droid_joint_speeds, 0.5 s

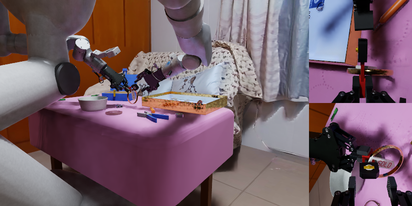R joints -26 47 -2 -93 54 37 54, 272 -205 105, 27 88 -40, 37 -48 -80, 40. L joints -24 27 74 -102 14 24 -26, 294 -128 83, 24 -73 -64, -87 13 -48, 7. Camera -518 -566 180, 92 35 -17, 36 -93 -1

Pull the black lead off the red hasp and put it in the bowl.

[0.05, -0.04, -0.05, 0.02, -0.01, 0.01, -0.03, 0.42, 0.00, 0.00, 0.00, 0.00, 0.00, 0.00, 0.00, 1.00]
